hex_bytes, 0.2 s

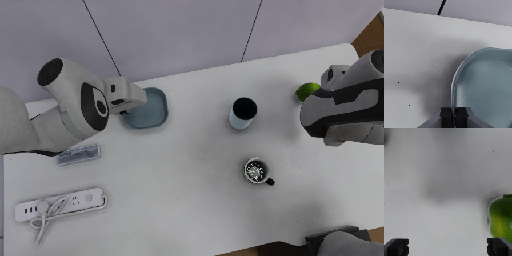R 367 734 273, 0 100 -1, 10 1 100, 76. L -206 782 306, 33 94 5, 93 -33 16, 4. Camera 835, 0 95 31, 100 0 0

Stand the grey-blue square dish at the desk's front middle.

7FD8058018008008000147FB7FD7F5800800800FFF
